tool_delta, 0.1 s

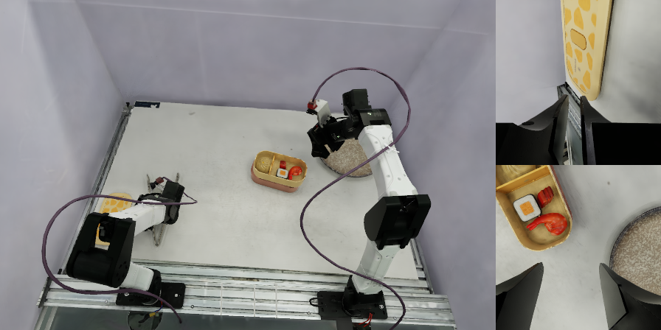R 252 740 551, -46 79 39, 64 -1 77, 61. L -372 892 344, -83 49 25, 50 86 -2, 14. Camera 950, 2 84 54, 100 -3 0

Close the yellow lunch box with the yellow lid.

R493510478498499504501 L500500500500500500501
